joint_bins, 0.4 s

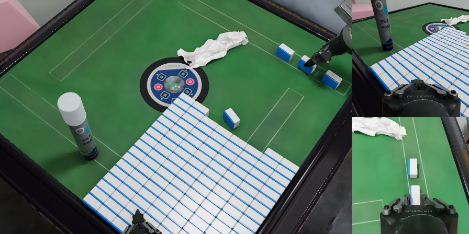R joints -31 5 -38 62 72 -29 -29, 404 -713 38, 43 0 -91, 0 -100 -1, 22. L joints 36 -54 54 -112 -63 17 -47, 417 -74 41, 66 -46 -59, -57 -82 0, 0. Camera 137 76 987, 36 -36 -86, -70 -72 0

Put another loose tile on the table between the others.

127 132 127 123 127 131 127 33 128 128 128 128 128 128 128 0
